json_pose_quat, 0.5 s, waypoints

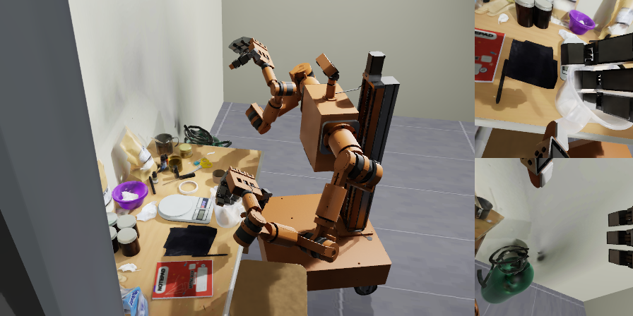R 379 -403 416, 77 -3 -64, 33 87 36, 114, tips -129 -30 147, -227 -162 111, -203 -195 109, -175 -220 96. L 449 381 112, 34 28 -90, 75 -65 9, 20, tips -134 60 128, -141 112 121, -106 125 107, -63 131 103. Camera 580 1623 1223, -9 -82 -56, -99 10 0
{"right": {"position": [0.379, -0.403, 0.416], "rotation": [0.416, 0.232, 0.874, 0.095], "gripper": 0.114, "thumb": [-0.129, -0.030, 0.147], "index": [-0.227, -0.162, 0.111], "middle": [-0.203, -0.195, 0.109], "ring": [-0.175, -0.220, 0.096]}, "left": {"position": [0.449, 0.381, 0.112], "rotation": [0.053, -0.881, -0.415, -0.219], "gripper": 0.020, "thumb": [-0.134, 0.060, 0.128], "index": [-0.141, 0.112, 0.121], "middle": [-0.106, 0.125, 0.107], "ring": [-0.063, 0.131, 0.103]}}

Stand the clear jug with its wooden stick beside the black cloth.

{"right": {"position": [0.379, -0.403, 0.417], "rotation": [0.415, 0.233, 0.874, 0.095], "index": [-0.226, -0.162, 0.111], "middle": [-0.203, -0.194, 0.109]}, "left": {"position": [0.449, 0.381, 0.107], "rotation": [0.042, -0.880, -0.417, -0.223], "gripper": 0.027, "thumb": [-0.133, 0.060, 0.129], "index": [-0.141, 0.112, 0.120], "middle": [-0.108, 0.129, 0.113], "ring": [-0.074, 0.145, 0.110]}}
